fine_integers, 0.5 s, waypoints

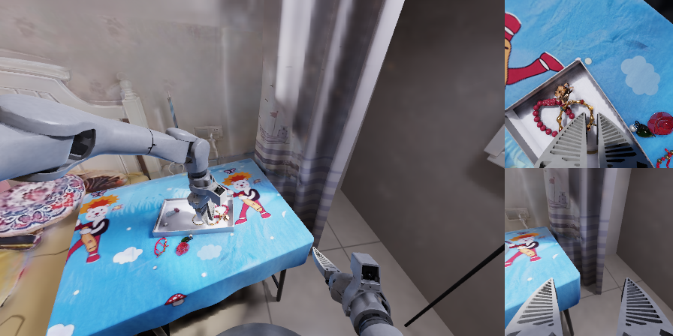R 391 -227 105, 88 -12 -47, -13 -99 0, 119. L 580 197 32, 4 0 -100, -87 50 -3, 19. Base. Camera 49 27 670, 81 0 -59, 0 -100 0
39051,-22686,10494,26236,-1739,15834,11928,58030,19717,3235,-15575,26930,-334,1858,0,0,0

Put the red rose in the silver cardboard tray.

39074,-22706,10485,26281,-1776,15793,11944,53009,23939,6947,-12309,28628,-9,1996,-7,2,-4
